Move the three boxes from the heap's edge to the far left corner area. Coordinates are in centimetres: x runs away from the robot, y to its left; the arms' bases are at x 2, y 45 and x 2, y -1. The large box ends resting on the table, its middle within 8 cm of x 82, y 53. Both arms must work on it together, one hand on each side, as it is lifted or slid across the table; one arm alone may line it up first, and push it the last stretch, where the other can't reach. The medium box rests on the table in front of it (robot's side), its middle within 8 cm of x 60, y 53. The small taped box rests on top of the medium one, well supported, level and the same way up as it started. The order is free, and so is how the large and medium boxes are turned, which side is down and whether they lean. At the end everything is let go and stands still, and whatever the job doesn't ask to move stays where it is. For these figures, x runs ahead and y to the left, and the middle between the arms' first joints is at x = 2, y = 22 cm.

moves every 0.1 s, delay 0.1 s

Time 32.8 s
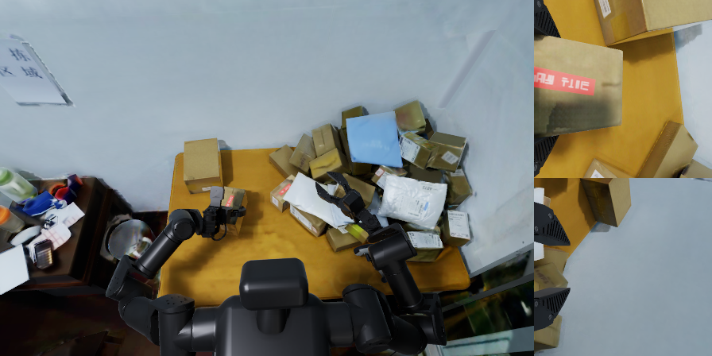C557 R546740399448524582575467557052e609761275 L453796399513579560599496484092e387754299

L397500519502476505490e479484479
L451497506501489502490e491492490
L480501500500495500490e496497495
L485499502501496501490
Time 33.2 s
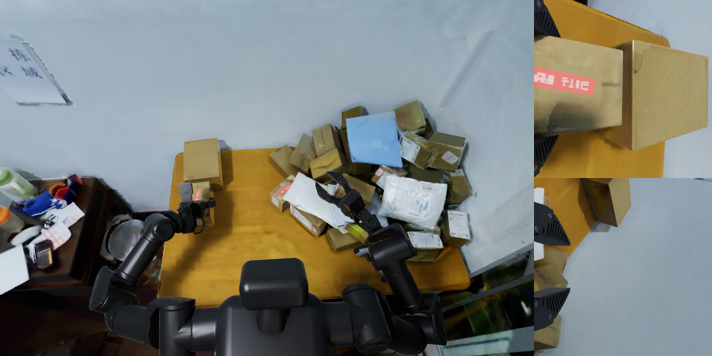C557 R546740399448524582575467557052e609761275 L420796405492578563599500512092e380750292

hold
hold
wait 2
L497506501
L495511502
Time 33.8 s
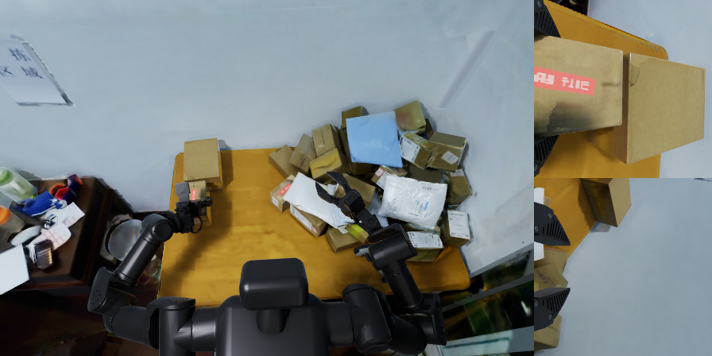C557 R546740399448524582575467557052e609761275 L417796406491577563599501514092e379749291

L495514501
L496512501
L496510501
L497508501
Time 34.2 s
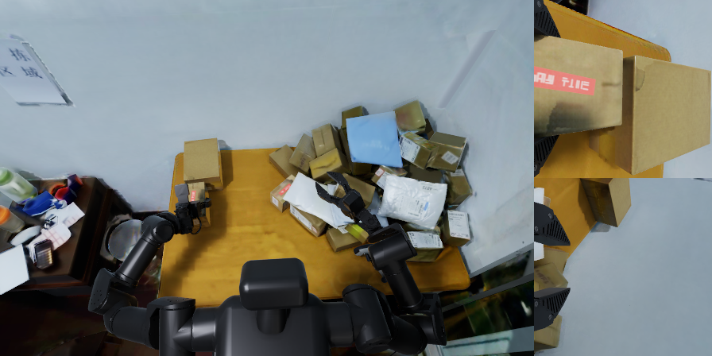C557 R546740399448524582575467557052e609761275 L416800407490577563599501514092e379750291

L498505500
L498505500
L498506501
L497507501
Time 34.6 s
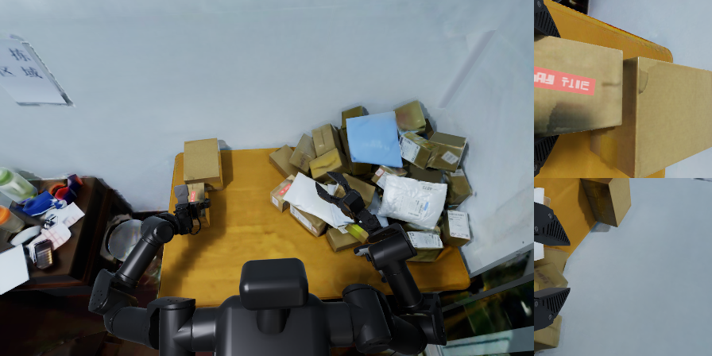C557 R546740399448524582575467557052e609761275 L415802407491577563599501514092e380750290

L498507501
L498505500
L499503499
hold
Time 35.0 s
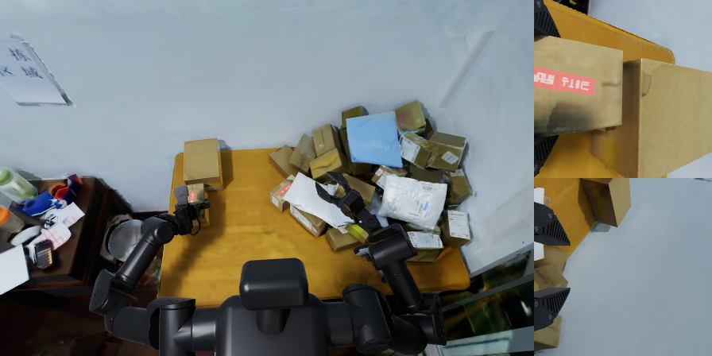C557 R546740399448524582575467557052e609761275 L414804407490577563599501514092e380751290

hold
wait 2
L500501499499501500517
L500501499499501500517
L501490494499500500515
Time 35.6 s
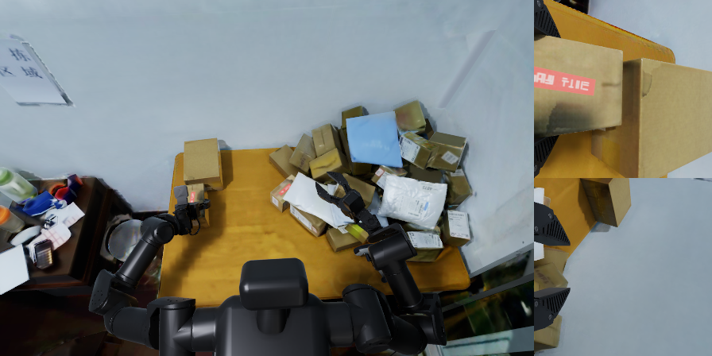C557 R546740399448524582575467557052e609761275 L414804407491577563599500514096e379750290

L502479488500500500508
L502469484
L502466480
L502468483
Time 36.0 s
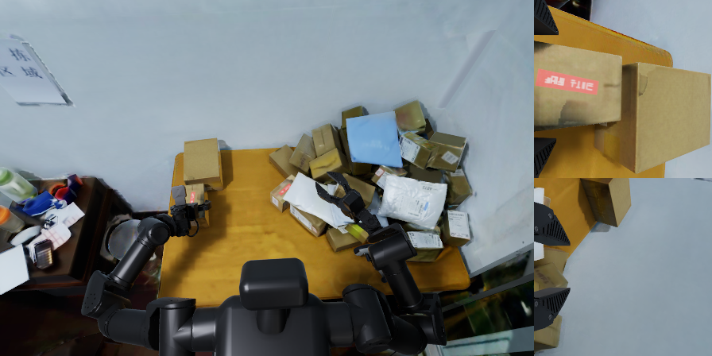C557 R546740399448524582575467557052e609761275 L415796402491578562599500514108e376746287

L502473486
L502486492
L500495498
hold
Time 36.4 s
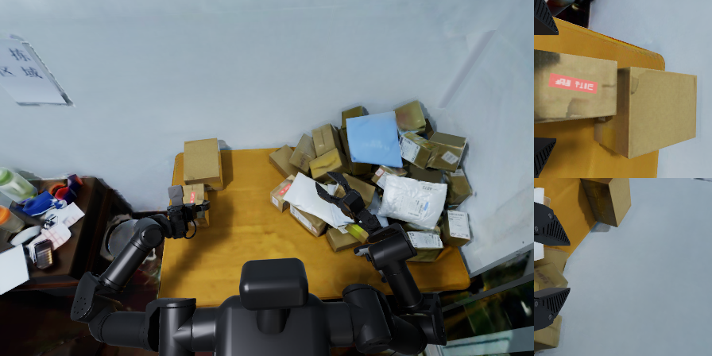C557 R546740399448524582575467557052e609761275 L415787397491577563599500514108e373742285

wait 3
L503500502e501502501
L512503507502503498500e503505504
L527507514505507496500e506509507
L539510519506510496500e510513511
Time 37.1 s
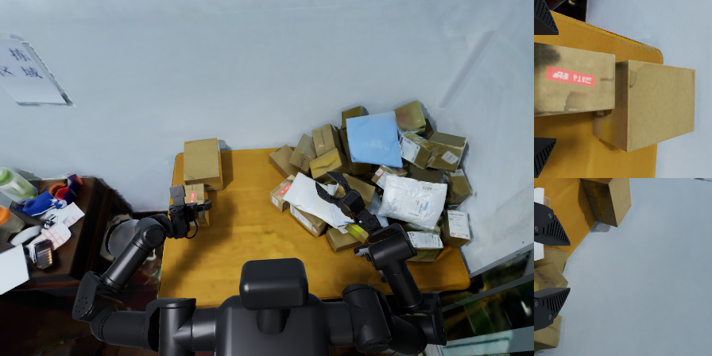C557 R546740399448524582575467557052e609761275 L419787399494576565599498510108e374743286

L553511521507514495500e513516516
L564509522509518495500e516516519
L574508518509521495500e518516521
L581506512509523496500e520515523
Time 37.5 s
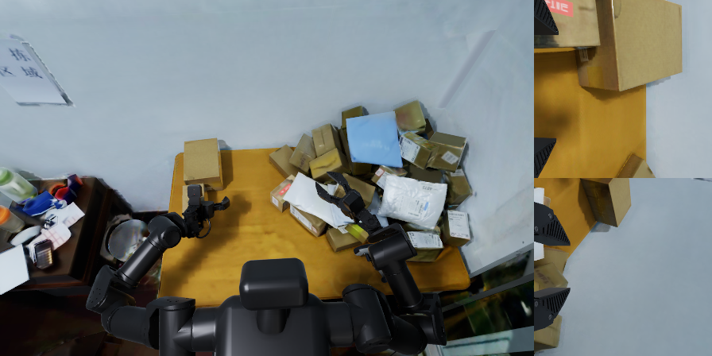C557 R546740399448524582575467557052e609761275 L442791408515567573599492487108e380749292

L585503506510525498500e521513524
L585503498509526499500e521511524
L580503491508525500500e521508523
L571503487507523501500e519506521
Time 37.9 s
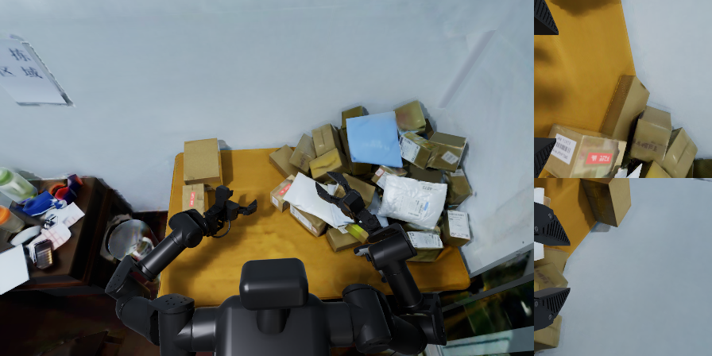C557 R546740399448524582575467557052e609761275 L476792409544555571587493451108e388754301

L560503484506520502500e517504518
L544502486504515502500e512502513
L526502491502509501500e508501508
L509501497501504501500e503500503
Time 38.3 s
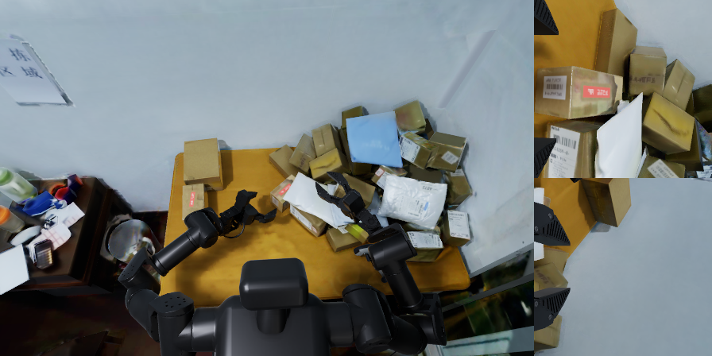C557 R546740399448524582575467557052e609761275 L498793403560551561572499430108e394756307

hold
hold
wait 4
L499503504500501500490
L498507507500501500490
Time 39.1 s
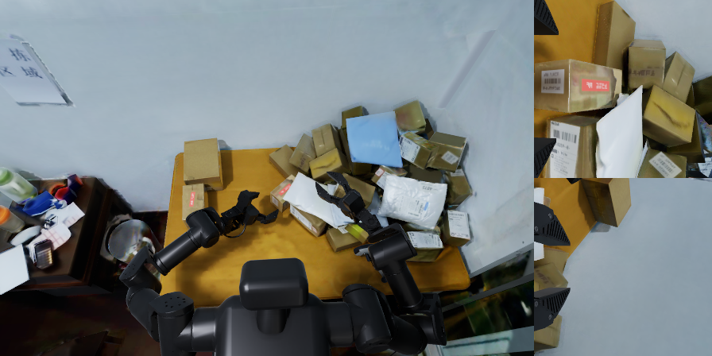C557 R546740399448524582575467557052e609761275 L499793402561551560570500428108e395756308

L502510510500500500492
L508511509
L510510509
L510511510
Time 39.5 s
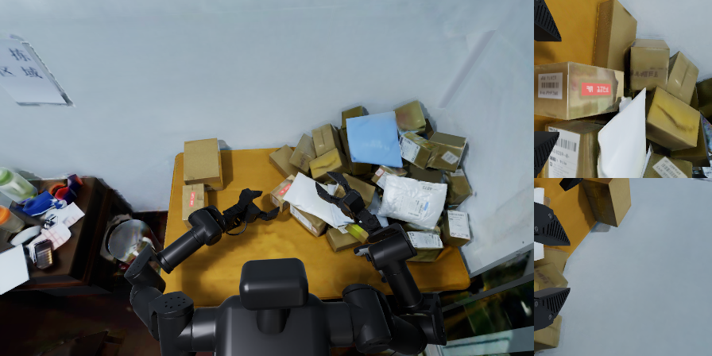C557 R546740399448524582575467557052e609761275 L501797406562551560570500428099e398757310

L510511510
L510511509
L509511510
L509511510
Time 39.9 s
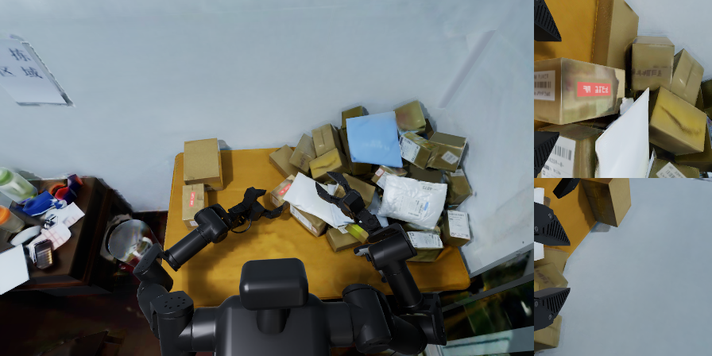C557 R546740399448524582575467557052e609761275 L505801410562551560569500428099e403759312

L508511510
L508510510
L505507507
L504505506
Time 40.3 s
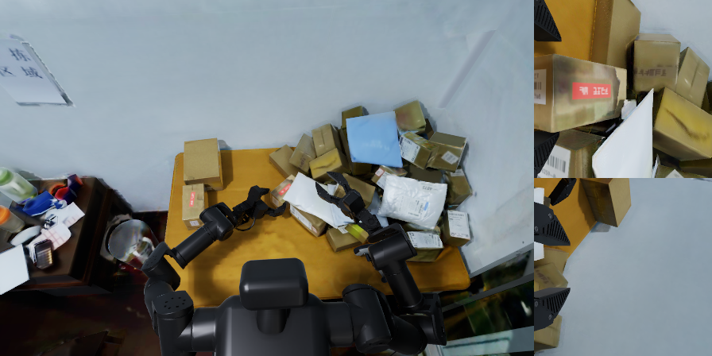C557 R546740399448524582575467557052e609761275 L508805414562551560570500428099e408760315

L504506506
L504505505
L503505504
L503504504
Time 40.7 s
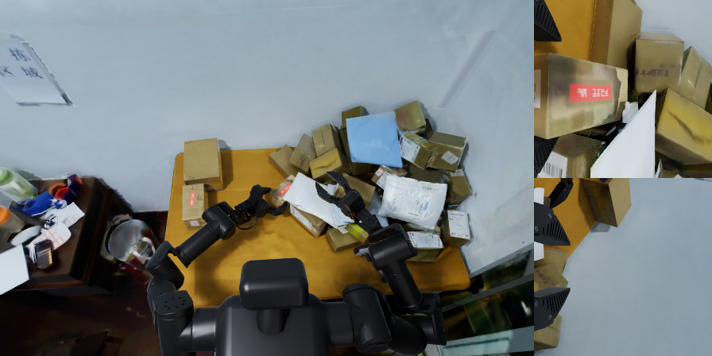C557 R546740399448524582575467557052e609761275 L510807417562551560570500428099e412761316

L503504504
L503504504
L503503504
L501502502
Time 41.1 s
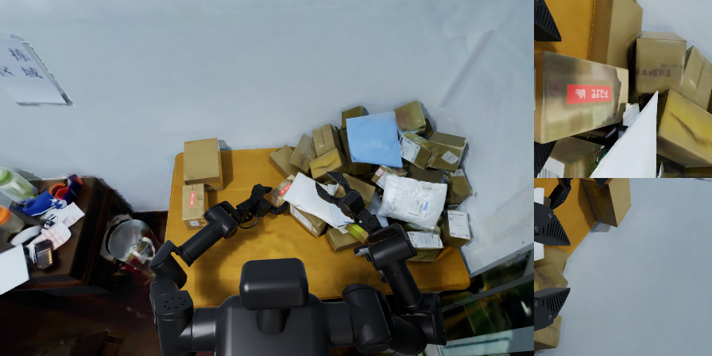C557 R546740399448524582575467557052e609761275 L511809418562551560570500428099e413761317

hold
hold
hold
L500500500500500500460
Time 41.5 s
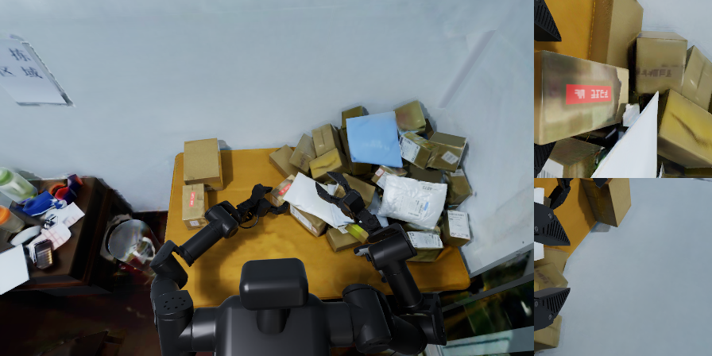C557 R546740399448524582575467557052e609761275 L511809418562551560570500428099e414761317

L500500500500500500460
L500500501500500500460
L499501501500500500460
L499501500500500500460
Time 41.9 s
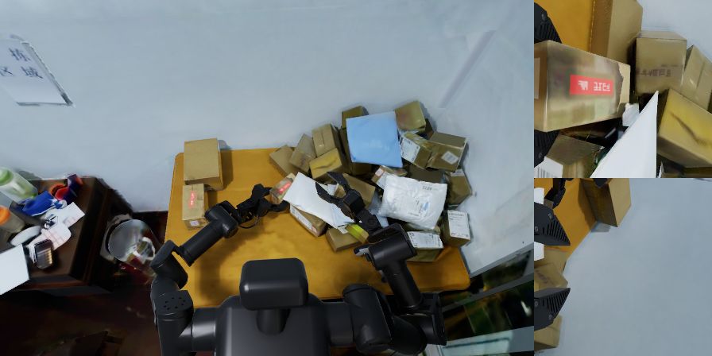C557 R546740399448524582575467557052e609761275 L512809418562551559569500428077e414761317

L499501500500500500460
L500501500500500500460
L491495498
L481490496
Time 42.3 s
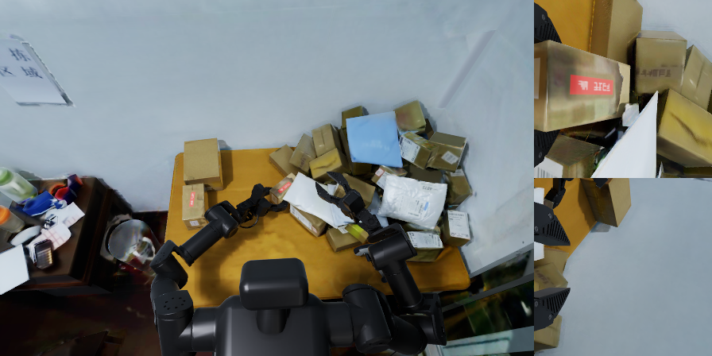C557 R546740399448524582575467557052e609761275 L511809418562551559569500428077e413761317

L473480495
L473473493
L474469494
L475468494
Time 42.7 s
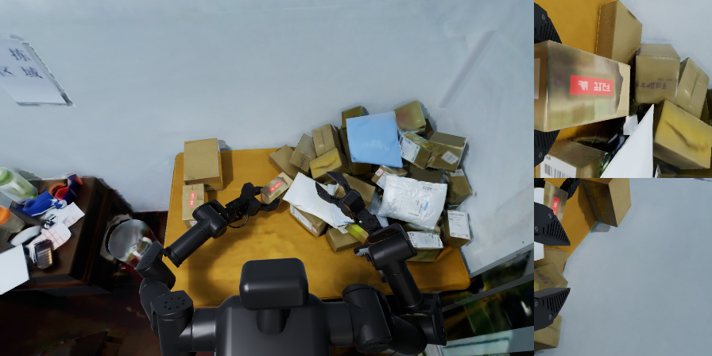C557 R546740399448524582575467557052e609761275 L500802416562552559569500428077e403757314

L480471496
L483476497
L493486498
L498492500
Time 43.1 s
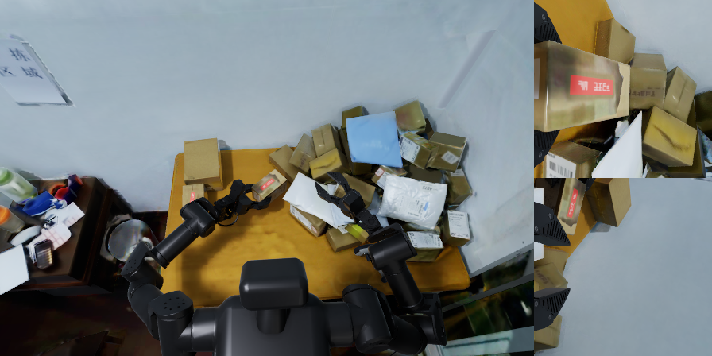C557 R546740399448524582575467557052e609761275 L492794414562552559569500428077e396753311

L502496500
L501496501
L501497501
L501497501
L501496501
L501496501
L501497501
L501497501
L501496501
L501496501
L501497501
L489491498501496500490
L478485496501492500490
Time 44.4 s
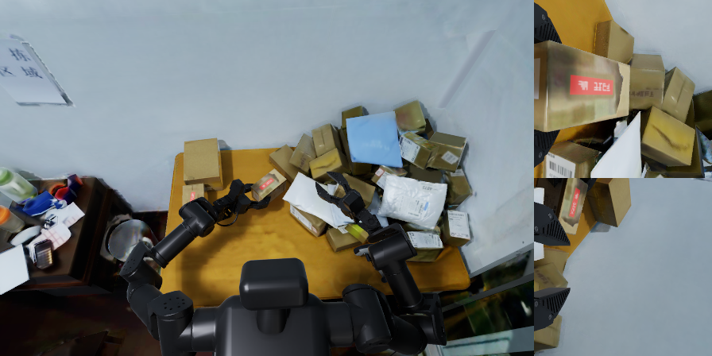C557 R546740399448524582575467557052e609761275 L491793413561552560570500429077e394753310

L471481494501490499490
L471481492501489499490
L473483492500490500490
L474483492500491500490
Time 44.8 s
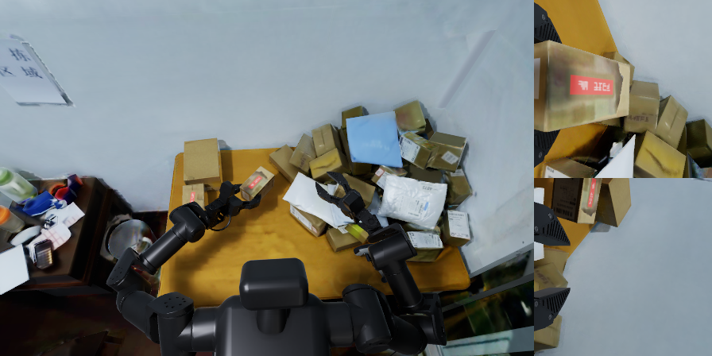C557 R546740399448524582575467557052e609761275 L479787411551552569580500440077e387750304

L471481493501490500490
L469481493501489500490
L470483492501489499490
L469485492501489499490
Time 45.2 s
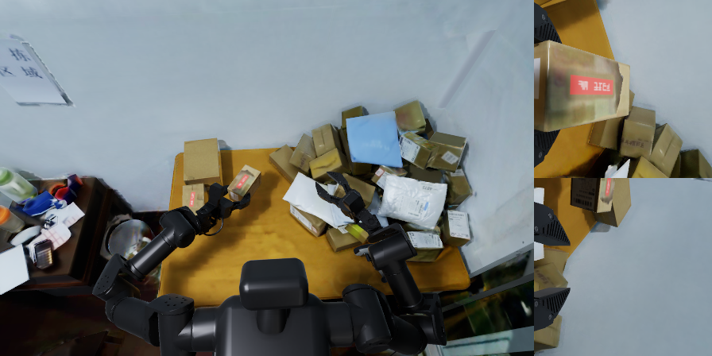C557 R546740399448524582575467557052e609761275 L466780409540552576588500453077e380747297

L469487491501489500490
L468489491501488500490
L467493491500487500490
L470496492500489500490
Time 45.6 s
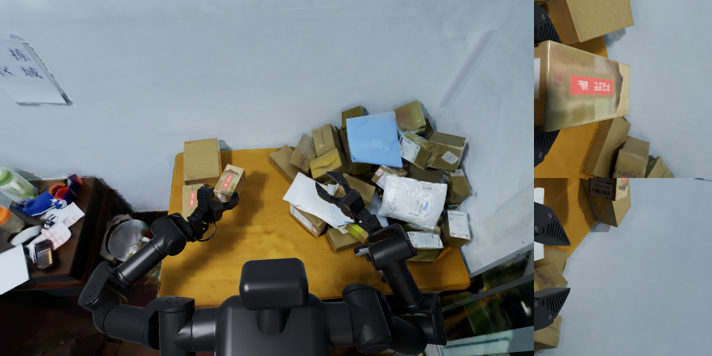C557 R546740399448524582575467557052e609761275 L452776405526551582595500470077e375742290

L471497492501489500490
L468499491501487500490
L471501490500489499490
L471500490500489499490
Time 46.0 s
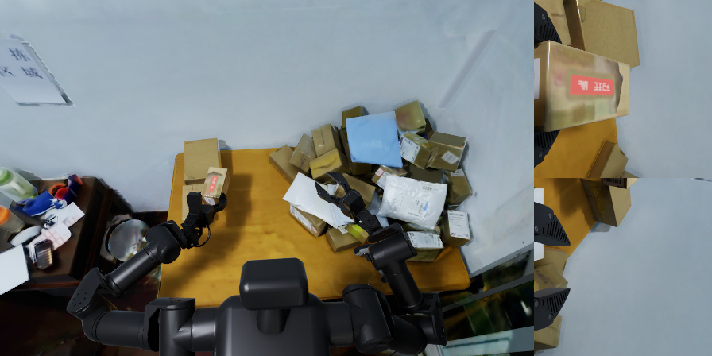C557 R546740399448524582575467557052e609761275 L439776402511551585599500487077e371737284

L467500491500487500490
L471500492500489500490
L476502493500491500490
L479503494500492500490
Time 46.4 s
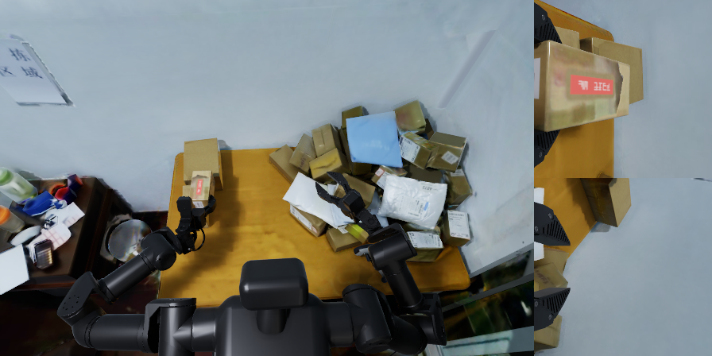C557 R546740399448524582575467557052e609761275 L426776399497551586600500504076e368732279

L483504495500494500490
L486503496500495500490
L490502497500497500490
L494504498
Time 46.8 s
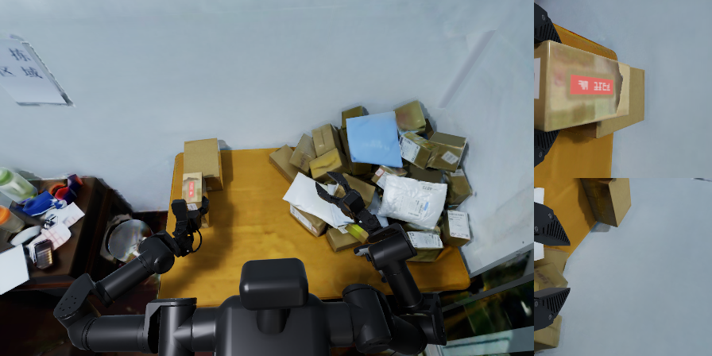C557 R546740399448524582575467557052e609761275 L419778398489551585599500512076e367730278

L495506499
L495506499
L495505499
L496505499500499500490
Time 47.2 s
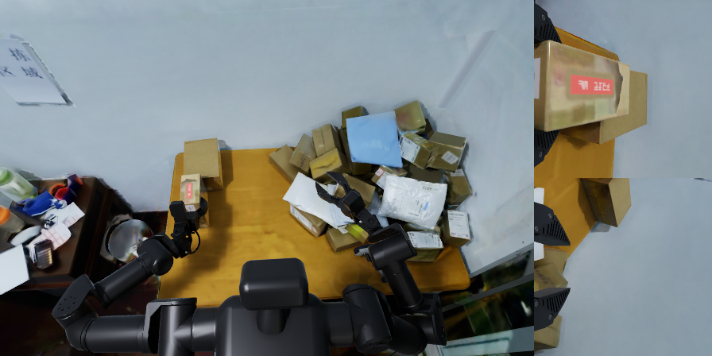C557 R546740399448524582575467557052e609761275 L417780397489551585599500513076e367729277

L496505499
L497504500
L498502500
hold
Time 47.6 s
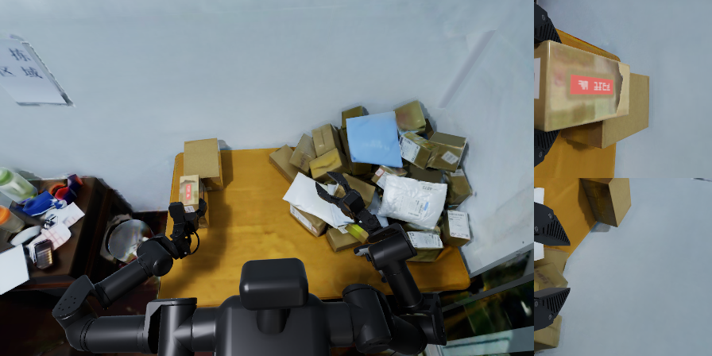C557 R546740399448524582575467557052e609761275 L416781397488551585599500513076e367729277

hold
hold
L500500500500499500533
L500500500500499500533
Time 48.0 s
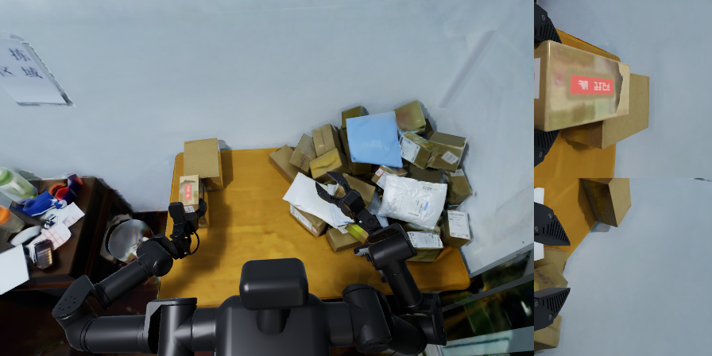C557 R546740399448524582575467557052e609761275 L416782397488551585599500514077e367728276

L502493490500500500529
L503486480500500500516
L506481471
L507478467
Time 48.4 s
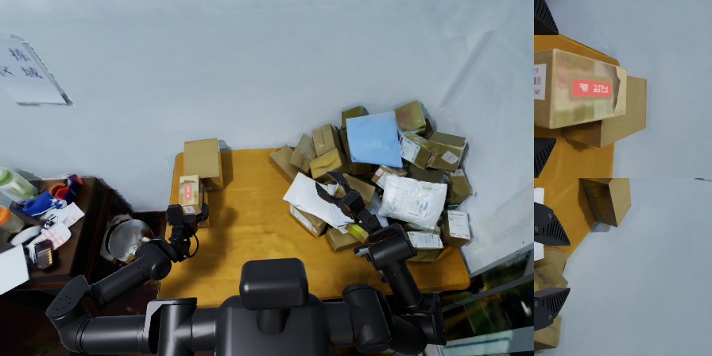C557 R546740399448524582575467557052e609761275 L416777392487551585599500515108e365721275

L507482469
L507486474
L504494485
L502499495
